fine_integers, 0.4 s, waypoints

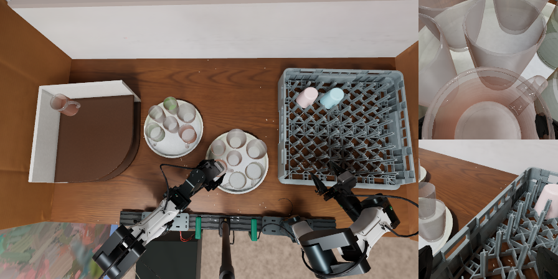R 215 -334 207, 83 50 -25, 52 -85 0, 72. L 222 35 78, 52 -60 -61, -75 -66 0, 69. Camera 146 7 1042, 20 7 -98, 3 -100 -6
21502,-33426,20696,-21713,-6092,-16781,7216,22193,3480,7804,23011,-10432,11366,6943

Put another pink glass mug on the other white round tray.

21500,-33447,20650,-21756,-6142,-16710,7270,22670,3088,10043,22947,-10443,11473,8278
